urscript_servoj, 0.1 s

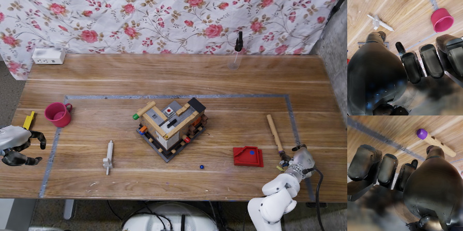R joints -70 -17 -1 -121 -54 -66 12, 500 -450 77, 61 8 -79, -23 97 -8, 31, tips 1 -151 239, 2 -191 240, 9 -150 145, 31 -152 139, 49 -153 126. L joints 94 55 -53 -116 7 -21 -52, 400 407 267, -1 -31 -95, 100 5 -3, 27, tips -33 153 225, -31 189 223, -17 159 128, 3 163 122, 21 171 111. Camera 109 -12 1041, 49 1 -87, 2 -100 0
servoj([-1.2150, -0.2938, -0.0219, -2.1185, -0.9511, -1.1575, 0.2118]) # right
rq_move(173) # right
set_thumb([0.001, -0.151, 0.239]) # right
set_index([0.002, -0.191, 0.240]) # right
set_middle([0.009, -0.150, 0.145]) # right
set_ring([0.031, -0.152, 0.139]) # right
set_little([0.049, -0.153, 0.126]) # right
servoj([1.6461, 0.9593, -0.9259, -2.0176, 0.1184, -0.3706, -0.9101]) # left
rq_move(184) # left
set_thumb([-0.033, 0.153, 0.225]) # left
set_index([-0.031, 0.189, 0.223]) # left
set_middle([-0.017, 0.159, 0.128]) # left
set_ring([0.003, 0.163, 0.122]) # left
set_little([0.021, 0.171, 0.111]) # left

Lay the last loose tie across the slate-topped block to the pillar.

servoj([-1.1733, -0.2612, -0.0520, -2.0510, -0.9662, -1.1789, 0.1737]) # right
rq_move(169) # right
set_index([0.002, -0.190, 0.240]) # right
servoj([1.6066, 1.0357, -0.8843, -1.9292, 0.1102, -0.4401, -0.8916]) # left
rq_move(177) # left
set_index([-0.031, 0.188, 0.223]) # left
